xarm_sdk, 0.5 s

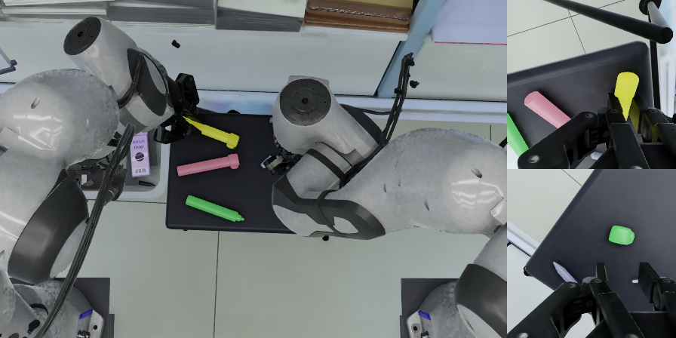R 284 -79 -205, -1 -2 -100, -58 81 -1, 38. L 351 109 -239, -16 -41 -90, 94 -35 -1, 17. Camera -3 -18 1145, 19 1 -98, 0 -100 -1
right.set_servo_cartesian([283.6, -79.2, -204.7, -179.3, -1.0, -144.3])
right.set_gripper_position(366)
left.set_servo_cartesian([350.5, 108.8, -239.3, -179.5, 26.0, 69.6])
left.set_gripper_position(161)

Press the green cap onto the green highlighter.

right.set_servo_cartesian([261.1, -93.5, -204.2, -180.1, -0.5, -154.2])
left.set_servo_cartesian([352.0, 107.7, -238.5, -179.7, 27.8, 70.1])
left.set_gripper_position(305)
